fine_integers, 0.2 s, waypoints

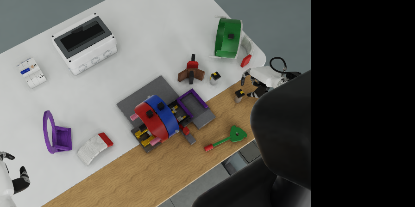R 350 -312 72, 15 77 -62, 99 -8 14, 32, tips -112 113 152, -125 168 165, -106 114 121, -122 112 104, -143 110 95. L 416 408 291, 46 -64 -61, 88 24 42, 27, tips 48 113 187, 51 175 197, 52 125 145, 71 130 131, 93 133 126. Camera 27 244 1173, 36 -22 -91, -52 -85 0
35022,-31157,7172,-17469,-17277,-9826,3215,-11177,11265,15155,-12476,16846,16519,-10630,11398,12106,-12195,11212,10406,-14329,10998,9525,41558,40827,29131,15234,16424,-2107,2696,4814,11274,18657,5131,17540,19725,5238,12481,14473,7058,12958,13116,9268,13313,12570

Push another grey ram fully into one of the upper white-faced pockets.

35043,-30568,5968,-17486,-17270,-9810,3821,-11164,11297,15149,-12469,16803,16524,-10630,11398,12106,-12195,11212,10406,-14329,10998,9525,41563,40820,29133,15234,16423,-2113,2987,4821,11344,18651,5133,17472,19721,5237,12481,14473,7058,12958,13116,9267,13313,12570
